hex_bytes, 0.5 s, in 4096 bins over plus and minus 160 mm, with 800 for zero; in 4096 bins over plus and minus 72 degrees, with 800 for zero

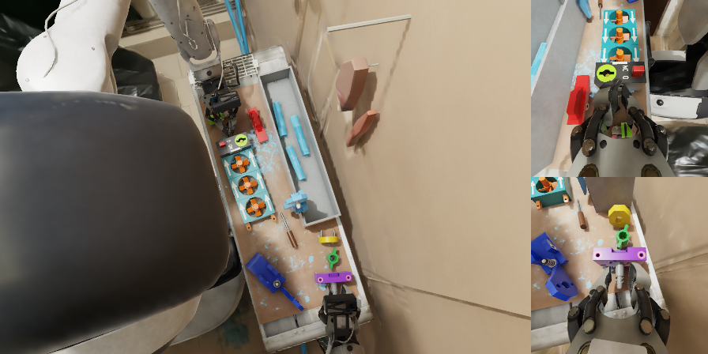R 173 1017 -93, -5 57 82, 100 0 6, 29. L -98 1011 314, 29 50 -82, -94 0 -34, 0. Camera 1056, 0 98 19, 100 0 0

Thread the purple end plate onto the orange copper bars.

79A7FC845800800800C7D80C80E822800800800FFF
